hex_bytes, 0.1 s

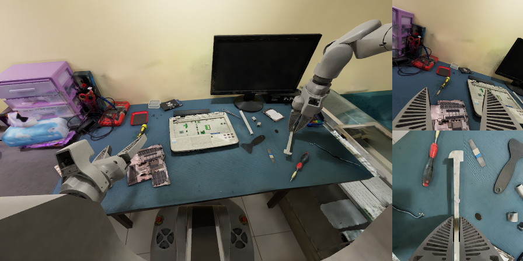R 446 525 518, 1 100 -1, -87 1 50, 11. L -232 401 334, 1 37 93, 95 -30 11, 119. Base. Head 0 44. Camera 572, 0 71 70, 100 1 0

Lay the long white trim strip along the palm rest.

8017FE7F5800800800F2380080080080080080001E800800800800800
